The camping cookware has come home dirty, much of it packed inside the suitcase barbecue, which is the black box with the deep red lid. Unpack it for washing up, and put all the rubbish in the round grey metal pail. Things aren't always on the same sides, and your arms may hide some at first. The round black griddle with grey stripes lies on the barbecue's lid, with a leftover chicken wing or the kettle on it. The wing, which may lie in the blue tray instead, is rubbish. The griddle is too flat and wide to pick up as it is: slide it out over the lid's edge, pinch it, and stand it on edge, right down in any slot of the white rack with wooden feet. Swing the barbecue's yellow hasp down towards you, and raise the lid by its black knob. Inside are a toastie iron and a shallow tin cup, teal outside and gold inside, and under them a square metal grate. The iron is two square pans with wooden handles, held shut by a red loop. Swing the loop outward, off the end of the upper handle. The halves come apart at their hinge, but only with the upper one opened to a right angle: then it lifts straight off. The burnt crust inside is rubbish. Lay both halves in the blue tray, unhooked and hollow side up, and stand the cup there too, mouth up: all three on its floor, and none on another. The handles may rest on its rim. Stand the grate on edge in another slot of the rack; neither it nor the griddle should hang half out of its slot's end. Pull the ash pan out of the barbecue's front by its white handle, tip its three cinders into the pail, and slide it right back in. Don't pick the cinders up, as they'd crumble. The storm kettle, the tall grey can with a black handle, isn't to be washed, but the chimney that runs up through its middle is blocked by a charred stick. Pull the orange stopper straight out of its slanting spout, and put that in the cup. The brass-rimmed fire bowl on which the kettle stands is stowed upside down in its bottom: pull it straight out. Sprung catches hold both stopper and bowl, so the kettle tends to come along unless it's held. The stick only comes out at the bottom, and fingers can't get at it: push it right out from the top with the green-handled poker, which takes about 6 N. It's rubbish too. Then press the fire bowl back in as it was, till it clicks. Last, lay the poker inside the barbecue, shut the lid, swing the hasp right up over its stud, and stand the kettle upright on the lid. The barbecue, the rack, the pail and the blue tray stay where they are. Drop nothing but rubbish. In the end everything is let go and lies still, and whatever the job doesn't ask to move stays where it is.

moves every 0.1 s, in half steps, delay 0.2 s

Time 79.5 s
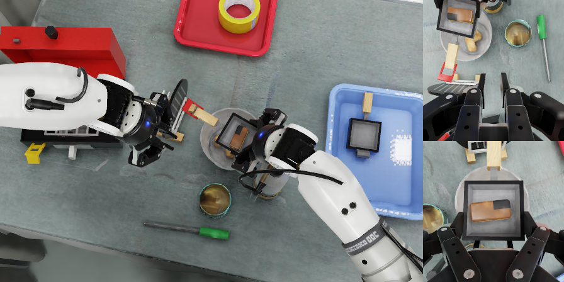C572 R516725327466584542554481582076e568680249 L476696313537593506526483595019e407607291

R504490518527500472490 L420470537512452477500
R499484504527498472490 L416500538509452476500e400548453
R504490499527500472490 L416522538509452476500e410562457
R502490500527500472490 L421550531507450476500
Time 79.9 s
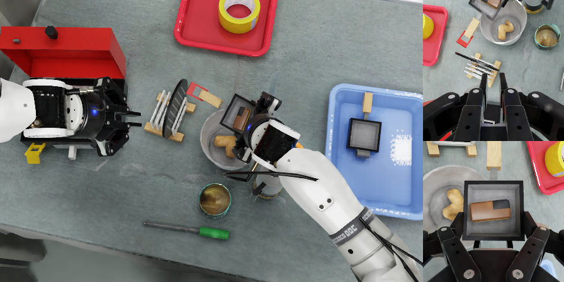C572 R517725336483580558548455576076e564679253 L461688321546584529489473596016e387608281

R502494498525500472490 L426564527508450478500
R500492498527500472490 L431578520506452478500
R497492496527500472490e486520491 L434584518506454478500
R495494495525500472490e484520491 L436590515506454478500
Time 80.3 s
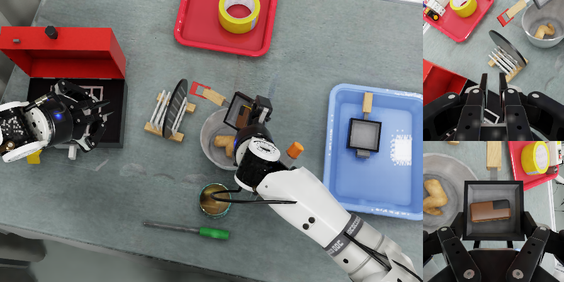C572 R518722337499568573536432564076e563681252 L446695329546572552451471582016e374620275

R493496495525500472490 L438590517506452478500
R493496495527498472490 L442596514506452478500
R495498495525500472490 L445598511506454480500e504596499
R497498495525500470490 L447602509504454481500e507602494
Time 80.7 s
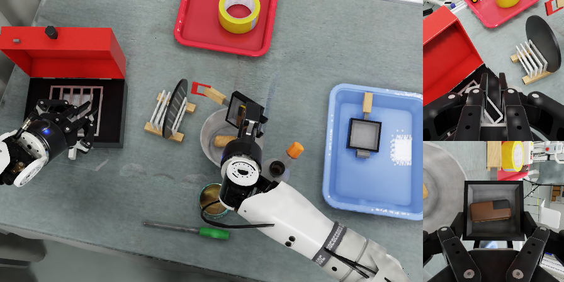C572 R517720336512551585519415548076e560684250 L434710335536559572422477558016e372634275

R495496495526500470490 L446604507504452479500
R495498495527500472490 L450602506506454478500
R493502493525500472490 L452600506506454478500
R494502493525500472490 L462586502503462483500
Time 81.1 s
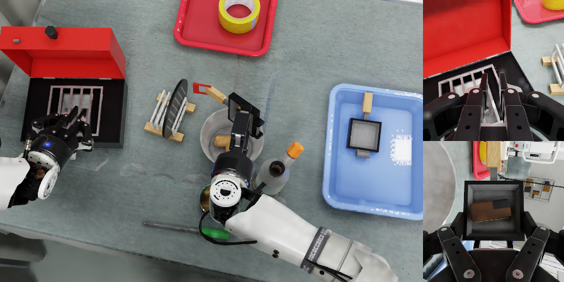C572 R516718335521527594497404528076e555687250 L422729341515548587403491522016e375654274

R493502493527500472490 L471570500503472487500
R495502495523500475490e469522488 L484538499503486493500
R493504495520500478490e469522486 L495518495
R499506494510502488490 L498504498
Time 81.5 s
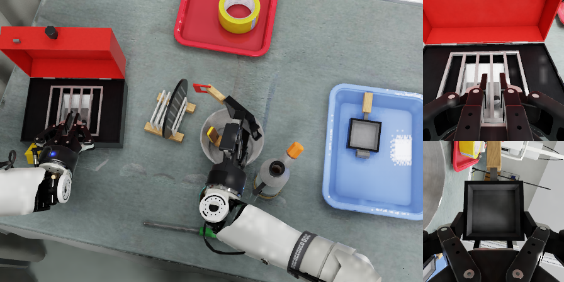C572 R515718334524506597480403511076e551689250 L416741342502544590400500502016e379667273

R499502496
R502490502495500505490
R503484504490500512490
R510474508485500517490
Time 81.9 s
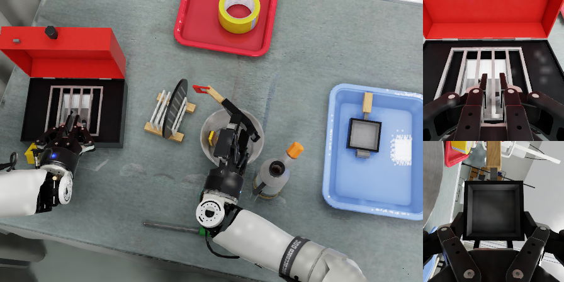C572 R514718333524501597474404507076e549691248 L416742342501544590400500501016e379668272

R510470508482500520490
R512468508486502519490
R509472506487502517490
R507484505493500507490e511500494
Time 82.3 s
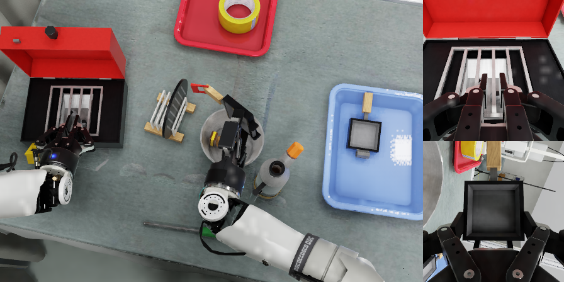C572 R514715334523515596485403518076e553689248 L416742342501544590400500501016e379668272

R505490505e503504493
R506502499
hold
hold
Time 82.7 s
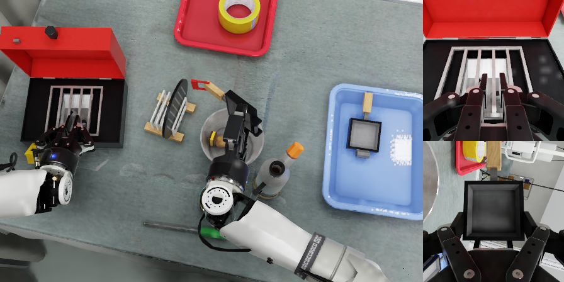C572 R515712334522520595490403522076e555689248 L416742342501544590400500501016e379668272

hold
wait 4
L501512504
L502522510
L504528511
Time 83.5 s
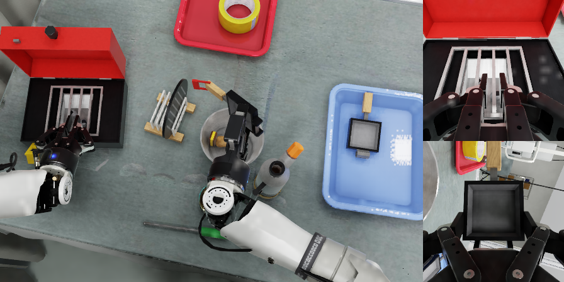C572 R516712334522520595490403522076e555689248 L416743342501544590400500501016e380668272

L504530511
L504522507
L504514501
L502508500498500500484
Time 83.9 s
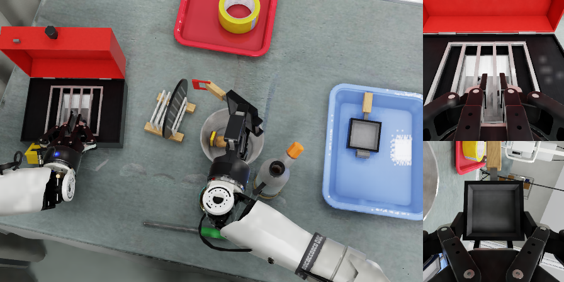C572 R516712334522520595490403522076e555689248 L416748345501544590400500501016e383671273

L502504500498500500484
L502502502500500500493
hold
hold
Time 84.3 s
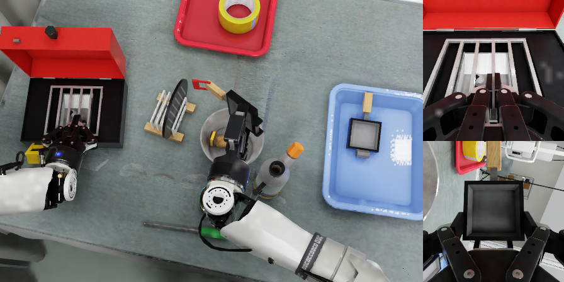C572 R516712334522520595490403522076e555689248 L416749345501544590400500501005e384672273

hold
L502496498
L502490498
R519476494498506511490 L500484500
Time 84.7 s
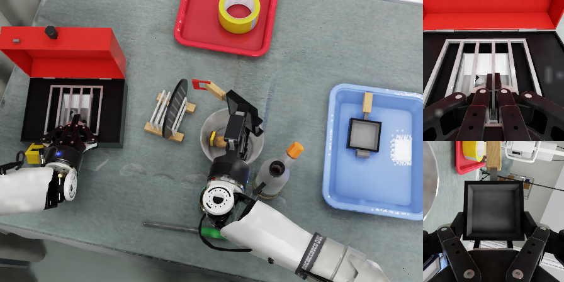C572 R516712334522520595490403522076e556689248 L416749345501544590400500501005e384672273

R541452490496512521490 L499480504
R568424484496520531490e544498475 L498460500
R583408479495524536490e545498470 L497440495
R589404476494526540490 L513434483496500482496
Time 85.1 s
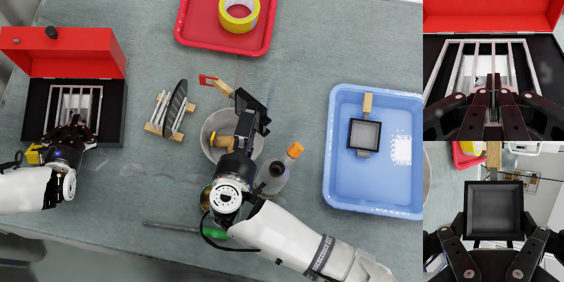C572 R521705333526524594502403525076e560688247 L416746344501545589400500501005e382670273

R589404478494526540490 L531438471491502465496
R601424475494526542490 L542450465489504455496
R615444472495526544490e540494465 L545460462490502451496
R624494468492528542490e539508443 L553466469487502448496
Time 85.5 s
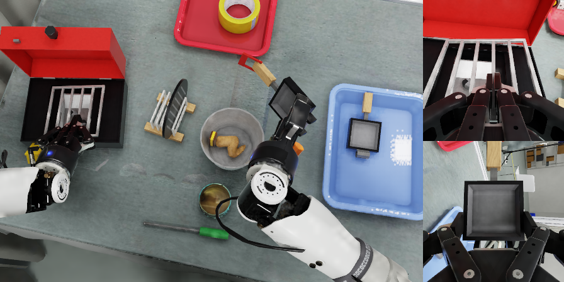C572 R540688328533538586535410527076e568686242 L421735339510549587401517502005e375663271

R622536467492528542490 L557470478487504448496e481500475
R612572467492528540490 L560468496488504449496e490506484
R604590468492528538490 L562472502486502450496
R592606471490526541490 L566468511487504448496
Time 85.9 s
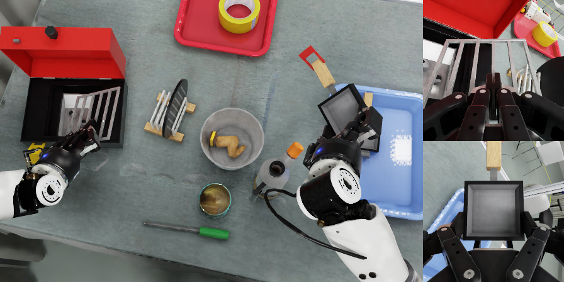C572 R564688322534552578565427520076e577686232 L433728334531549582415552501005e370661267

R590608471490526541490 L566470515487504448496
R584612472490526541490 L562474524488502449496
R580614473490526541490 L560474533487504448496
R574616474490526541490 L558476541487504448496
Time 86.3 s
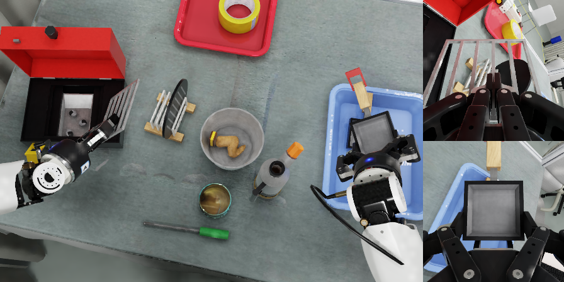C572 R582708317530566569586451510076e579688220 L447722336551541576441580496005e372663267

R569618478492526540490 L557478548488502449496
R563618479492526540490 L559478547488504449496
R563618479492526540490 L556478546488504449496e551550512
R552594485495522534490 L535508530492502469496e546548503
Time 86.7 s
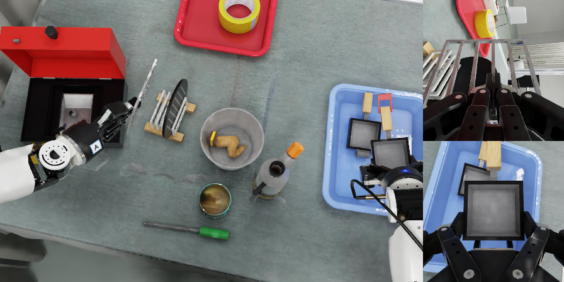C572 R598732312520577560597478495076e578690216 L458717344566526570475596488005e379669270

R541572492495518527490 L517540513495500485496
R518534500499508515490 L505534503
R503506505 L504510501
R495498507
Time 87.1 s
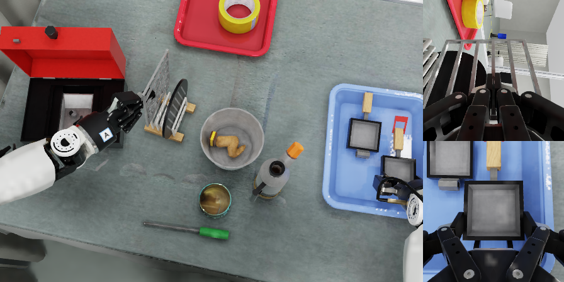C572 R608751308511583554598498482076e577690221 L464720349572517568494598483005e387677272

R495500505
R495500503
R496500503
hold
hold
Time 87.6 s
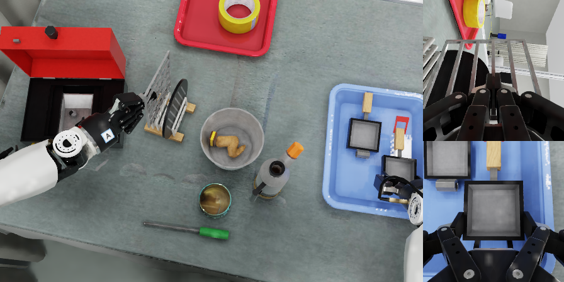C572 R608751308511583554598499482076e577690222 L465720349572516568494598483005e387678272

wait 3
L496502501502498502496
L492504502
L496510501
L500514500
L502514498
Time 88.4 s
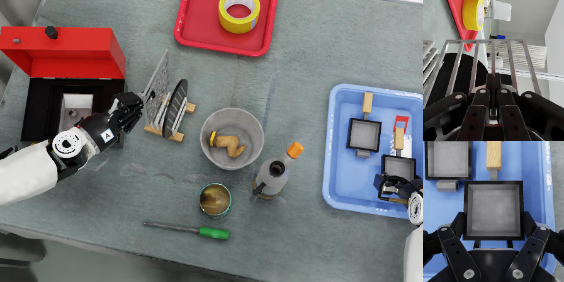C572 R608751308510583555598500482076e577690222 L464721350571516569494598484005e388678271

L501514496
L502516498
L502516498
L501516496
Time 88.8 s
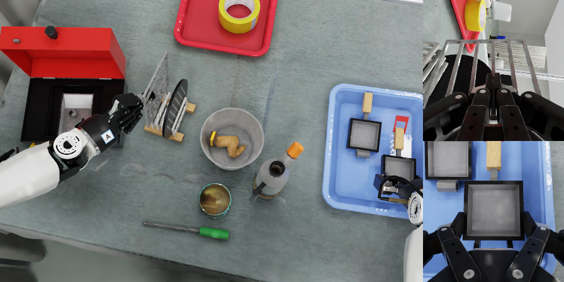C572 R608751308510583555598500482076e577690222 L464723350571516569494599484005e389680271

L501516496
L502516498
L502516498
L501516496
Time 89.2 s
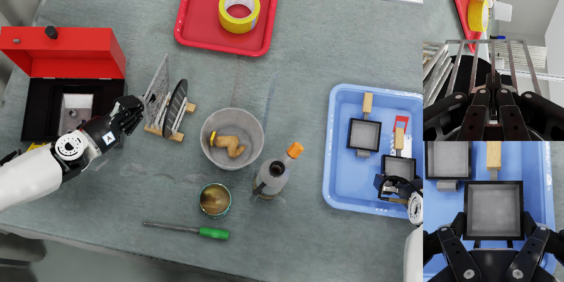C572 R608751308510583555598500482076e577690222 L464726350571516569494599484005e390681271

L501516496
L502516498
L502516498e510518490
L501516496e510518488
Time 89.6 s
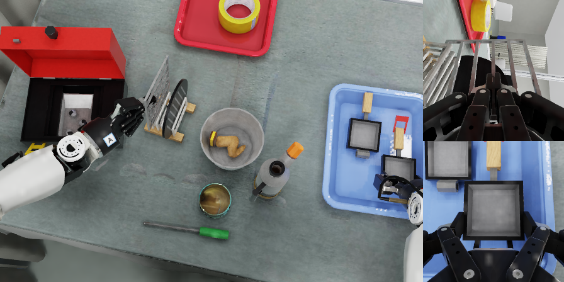C572 R608751308510583555598500482076e577690222 L464728350571516569494599484005e392683271

L501518496
L502516498
L502512500
L502514500
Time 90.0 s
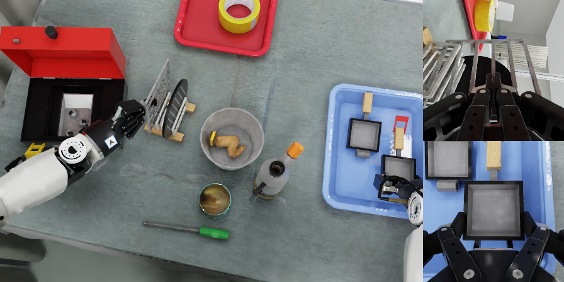C572 R608751308510583555598500482076e577690222 L464731349571516569494598484005e394685269

L502514498
L502514498
L500510498
L502508498
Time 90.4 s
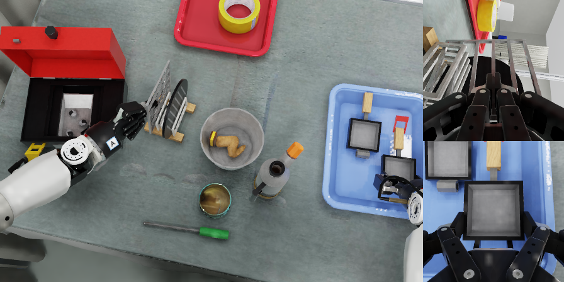C572 R608751308510583555598500482076e577690222 L464734349571516569494598484005e396686269

L500508500e508512490
L502508500e508514490
L500512498
L501510496
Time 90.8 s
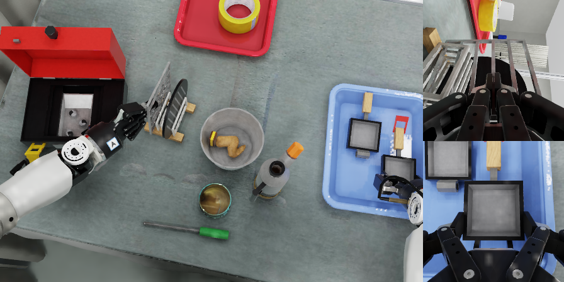C572 R608751308510583555598500482076e577690222 L464735350571516569494599484005e397688269

L500506498
L500506498
L500504498
L500504498
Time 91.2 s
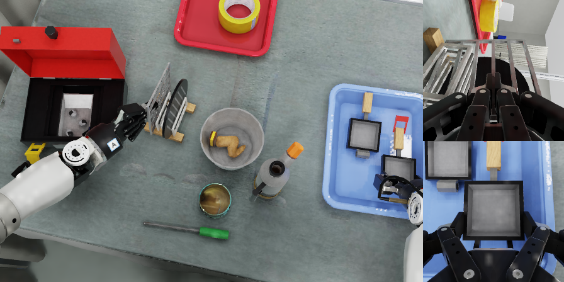C572 R608751308510583555598500482076e577690222 L464736350571515569494599484005e398689268

L502504498
L500504498
L500500500
hold
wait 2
